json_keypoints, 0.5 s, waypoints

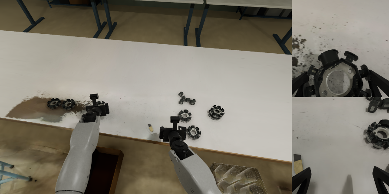R 506 -75 88, 79 1 -61, 0 -100 -2, 89. L 665 360 57, 77 8 -63, 12 -99 1, 84. Base. Head 0 53. Camera 158 58 836, 60 1 -80, 1 -100 -1
{"right": {"points": [411.4, -76.2, 161.1, 506.4, -20.3, 88.9, 506.3, -129.3, 86.7]}, "left": {"points": [572.5, 350.0, 132.5, 671.3, 308.3, 57.8, 659.1, 411.3, 56.3]}, "base": [0.0, 0.0, 0.000], "head": [0.000, 0.917]}

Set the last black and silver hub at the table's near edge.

{"right": {"points": [410.5, -74.5, 159.5, 504.8, -18.3, 86.3, 505.0, -128.3, 84.6]}, "left": {"points": [487.9, 200.0, 134.9, 577.3, 148.2, 60.0, 584.6, 234.8, 59.3]}}
